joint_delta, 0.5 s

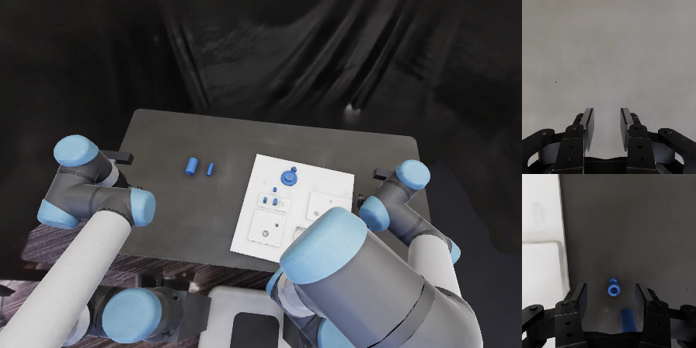R joints -221 -89 135 -136 -90 -31, 374 -399 60, 0 0 -100, -17 -99 0, 43. L joints -180 -109 136 -117 -90 0, 310 381 140, 0 -1 -100, 0 -100 1, 25. Camera 40 -42 951, 44 3 -90, 10 -100 2

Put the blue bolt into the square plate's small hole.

R493502508489500496485 L500500500500500500499
